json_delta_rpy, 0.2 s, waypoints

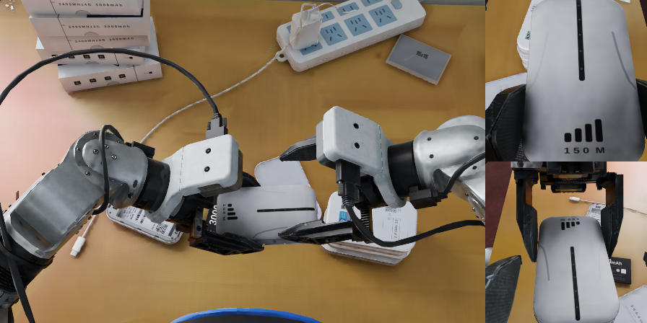R 264 -27 194, -3 87 -50, 100 -2 -9, 79. L 254 8 152, -5 -84 -54, -99 -1 11, 64. Camera 42 8 739, 42 2 -91, 4 -100 0

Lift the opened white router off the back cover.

{"right": {"position": {"x": 3.7, "y": -2.0, "z": 1.1}, "rotation": {"roll": -1.5, "pitch": -1.9, "yaw": -0.6}, "grip": 0.98}, "left": {"position": {"x": 9.4, "y": 4.7, "z": 6.2}, "rotation": {"roll": 1.6, "pitch": -2.6, "yaw": 0.9}, "grip": 0.59}}
